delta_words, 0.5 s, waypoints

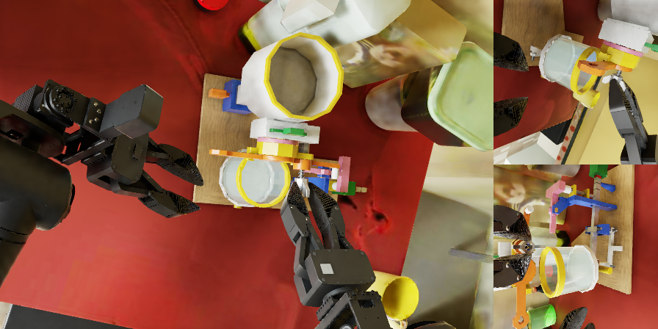R 344 665 -25, 3 65 76, -100 -1 5, 18. L 218 760 -34, 85 35 -40, -25 -39 -88, 35. Camera 868, 37 93 1, 93 -37 0

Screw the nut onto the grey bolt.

R left 1 down 2 away 3 tipaway 0 close 18 L up 1 near 1 tipaway 0 open 1
